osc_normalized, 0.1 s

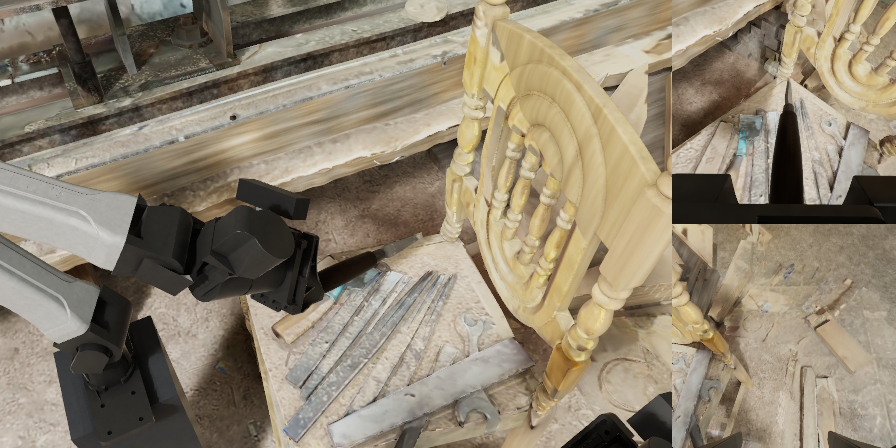R 339 -233 344, 77 3 -64, 3 -100 0, 74. L 273 181 192, 77 23 -59, 43 -87 23, 26. Camera 104 -237 846, 30 59 -75, 89 -45 0

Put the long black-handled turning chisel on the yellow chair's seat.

[0.000, 0.000, 0.000, 0.000, 0.000, 0.000, -1.00, -0.019, -0.057, -0.062, 0.021, 0.011, -0.048, 1.00]
